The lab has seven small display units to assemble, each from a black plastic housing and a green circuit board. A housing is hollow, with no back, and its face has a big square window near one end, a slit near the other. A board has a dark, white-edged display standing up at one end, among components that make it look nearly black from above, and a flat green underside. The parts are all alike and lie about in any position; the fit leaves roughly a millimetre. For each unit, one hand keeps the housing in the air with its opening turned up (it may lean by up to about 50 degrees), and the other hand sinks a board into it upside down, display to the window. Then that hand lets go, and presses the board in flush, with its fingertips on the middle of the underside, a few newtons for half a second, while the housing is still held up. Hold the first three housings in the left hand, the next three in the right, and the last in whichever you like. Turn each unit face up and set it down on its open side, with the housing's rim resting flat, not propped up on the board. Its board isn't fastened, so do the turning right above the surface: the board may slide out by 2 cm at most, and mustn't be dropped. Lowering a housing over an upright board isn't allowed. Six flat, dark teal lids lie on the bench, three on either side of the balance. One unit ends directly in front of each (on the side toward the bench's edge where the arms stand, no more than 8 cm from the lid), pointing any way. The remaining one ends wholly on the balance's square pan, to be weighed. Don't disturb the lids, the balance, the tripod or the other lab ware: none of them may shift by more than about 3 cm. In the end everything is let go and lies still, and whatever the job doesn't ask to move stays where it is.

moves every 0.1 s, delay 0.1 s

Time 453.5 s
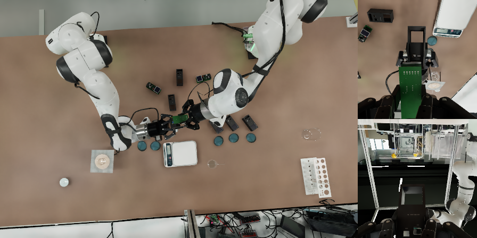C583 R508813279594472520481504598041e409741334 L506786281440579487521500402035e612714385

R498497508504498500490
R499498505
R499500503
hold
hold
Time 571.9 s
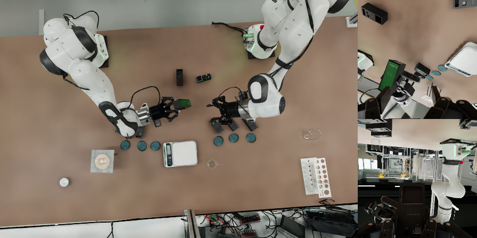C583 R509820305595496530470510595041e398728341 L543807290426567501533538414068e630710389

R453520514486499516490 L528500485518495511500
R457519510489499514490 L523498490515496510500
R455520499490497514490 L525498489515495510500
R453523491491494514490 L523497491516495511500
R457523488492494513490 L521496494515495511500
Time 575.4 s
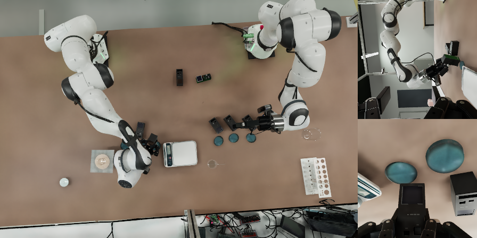C583 R467864260528576559409502541041e406761319 L573810275400500490500600499068e626722360

R480512517486501509490 L500493504
R480510517485501509490 L499497503
R480509517485501509490 L498501503
R480507517484501510490 L498505502
R480506517484502510490 L499506501
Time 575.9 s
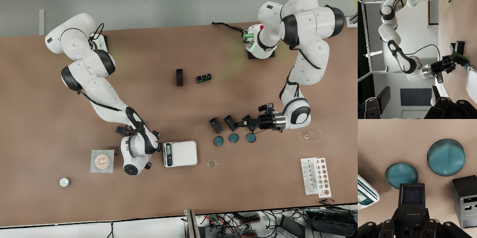C583 R468868262520588542408502540041e411749329 L573807276401498490498600500068e628721362

R480507517484503511490 L500505500
R480507517483503511490 L500503499
R479508517483503511490 L500502498
R479508516483503511490 L500501498
R479509516484504510490
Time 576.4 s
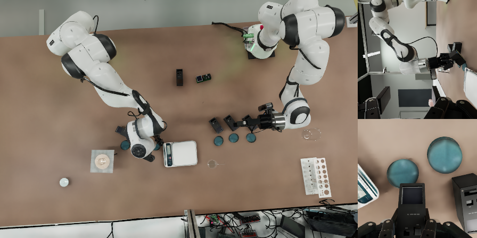C583 R470869265511597520408502538041e414739340 L573808276400500490499600500068e628721362

R479509515484504510490
R479510515484504510490
R479510514484504510490
R478511514484504510490
R478511513484504510490
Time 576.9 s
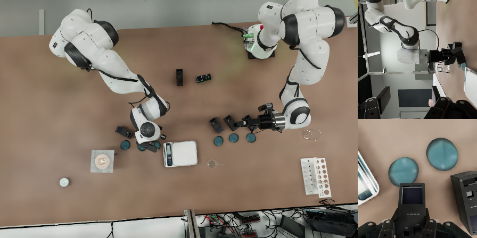C583 R471871267501600497408502539041e419735351 L573808276400500490500600500068e628721362

R478511512484504510490
R478512511484504510490
R478512508484503510490
R479512504483503510490
R479512499484503509490
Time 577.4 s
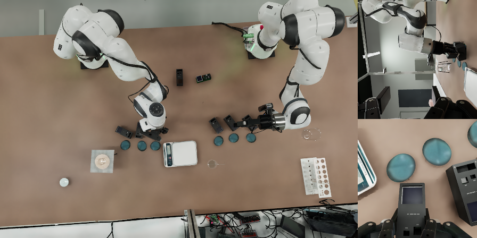C583 R471873272491597476408501539041e425734362 L573808276400500490500600500068e628721362

R480511496485504508490
R480511494487503507490
R479511493488503507490
R479510493489503507490
R479510493489503506490
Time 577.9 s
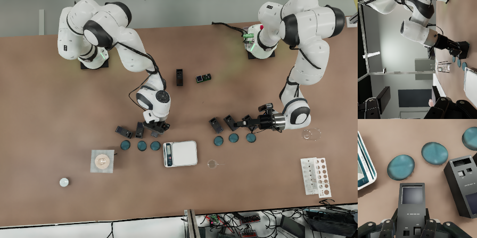C583 R471874274485591461408501539041e433739373 L573808276400500490500600500068e628721362

R479510492491503506490
R479509492492503505490
R479508492495503504490
R478506490496503503490
R478505490497503502490
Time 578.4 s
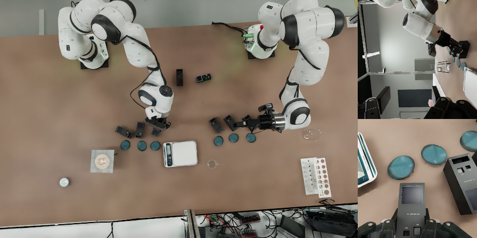C583 R472876275481587454408501539041e437743379 L573808276400500490500600500068e628721361

R478505490498503502490
R480505491499503502490
R485504494499502502490
R490503497
R492503499
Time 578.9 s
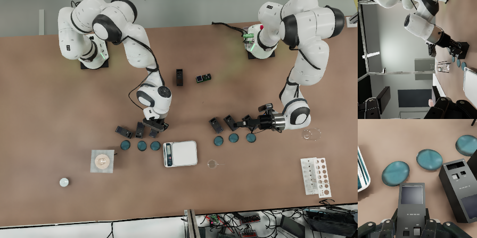C583 R468876273480586453409501541041e438744380 L573808276400500490500600500068e628721361

R492503499
R494503499
R495502499
R497501500500500501516
R499500500500500500516
R500500500500500500516
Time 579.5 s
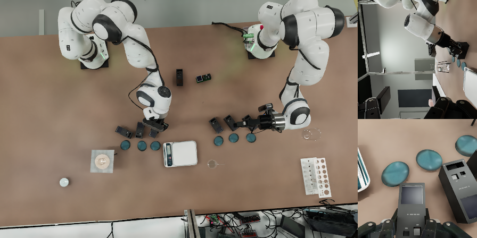C583 R468876272480586453409501541044e438744380 L573808276400500490500600500068e628721361

R502499500500500500510
R505497501
R507496501
R507496501
R507496501
R508493503
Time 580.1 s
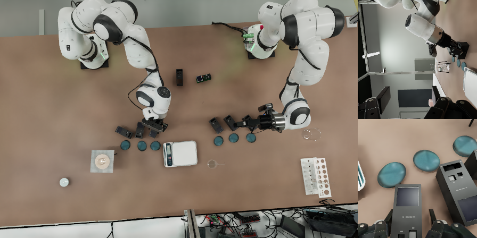C583 R466877272479585453409500541057e439744380 L573808276400500490500600500068e628721361

R508490505
R507483509
R507477513
R506466518
R504458522503501500500
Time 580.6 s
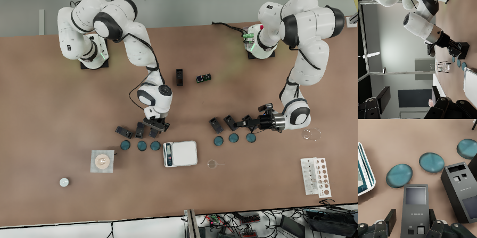C583 R470873272480584450408502540057e438743382 L573808276400500491500600500068e628721361

R505452528505502499513
R506451532506503498513
R514463539509505496510
R520476544511507494500
R520488542511507494500
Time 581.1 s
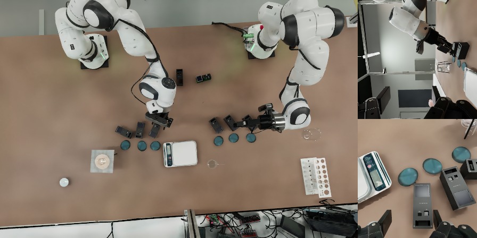C583 R474859277480585451409503541070e432736389 L573808276400500491500600500068e628721361

R525496541512508494500
R530501542512509494500e490490492
R534504544512510493500
R528503535510508494500
R528501534510508494500
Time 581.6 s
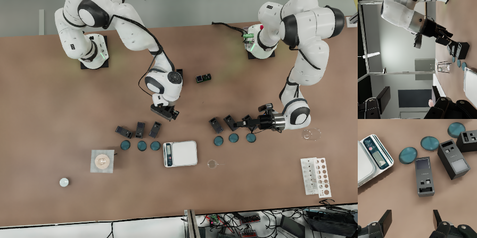C583 R485857291483590461414506550070e428732389 L573808276400500491500600500068e628721361

R529500534510509494500
R533500539511510494500
R527499532509508495500
R528499534508508495500
R529500535508509495500
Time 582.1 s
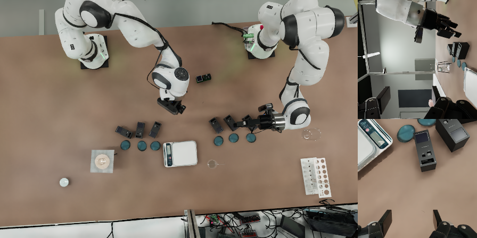C583 R495858302486594468419508558070e428732390 L573808276400500491500600500068e628721361

R533501539508510495500
R527501532507508496500
R528501532507508497500
R530502533507510497500
R534502537507511496500
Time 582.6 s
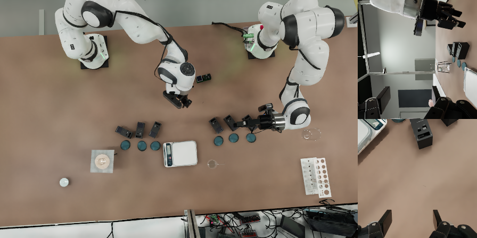C583 R504857311490596474425510565070e429733391 L573808276400500491500600500068e628721361

R529503531505509497500
R530503532505509498500
R531504534506510498500
R535503538507512497500
R529503531506509498500
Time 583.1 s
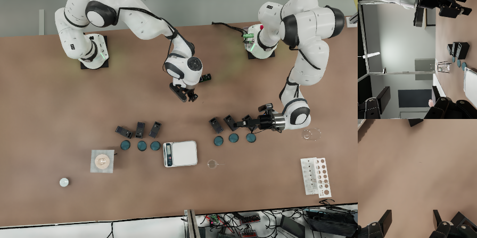C583 R515857323492598480434510575070e431735393 L573808276400500491500600500068e628721361

R530503532506510498500
R531503534507511497500
R535502538507513497500
R529502532507510498500
R530502533507510498500
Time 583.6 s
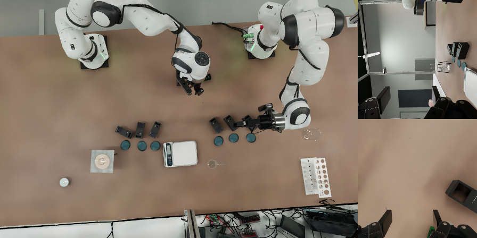C583 R526857333494599485445509583070e434739395 L573808276400500491500600500068e628721361

R532503535508512497500
R534503537508513497500
R530503532507511498500
R527502529507509498500
R524502526507509499500e510512494
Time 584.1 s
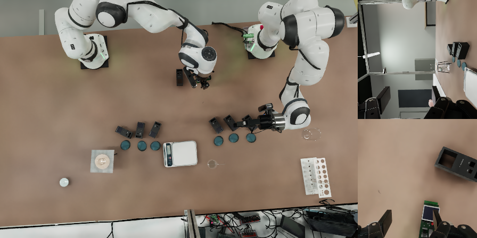C583 R535858344497599490457507590070e437743396 L573808276400500491500600500068e628721361

R522502524507508499500
R520502522507507499500
R517501519507506499500
R515501517507505499500
R513501515506504499500
